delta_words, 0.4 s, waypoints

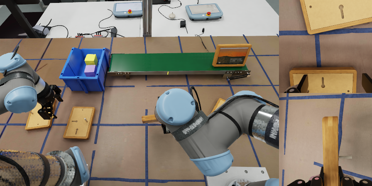R 70 580 276, 1 94 34, 11 34 -93, 22. L -413 647 353, 0 100 0, 5 0 100, 87. Camera 746, -3 83 56, 100 4 0

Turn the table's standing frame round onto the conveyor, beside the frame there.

R right 47 up 45 away 57 tipnear 9 ccw 36 tipright 9 close 22 L right 0
